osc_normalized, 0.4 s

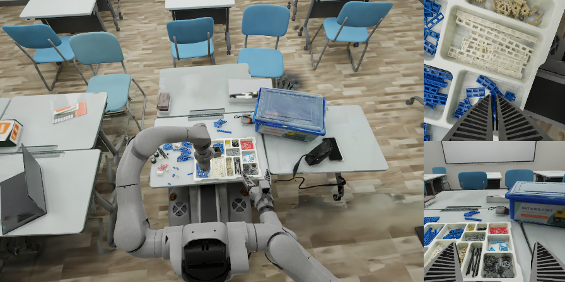R 362 -249 158, 93 2 -37, 2 -100 -3, 119. L 443 9 33, 0 0 -100, -96 -30 0, 5. Camera -129 -33 1271, 53 -1 -85, -5 -100 -3

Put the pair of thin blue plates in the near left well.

[0.000, 0.000, 0.000, 0.000, 0.000, 0.000, -0.98, 0.003, 0.002, 0.001, 0.000, 0.000, 0.000, 0.93]
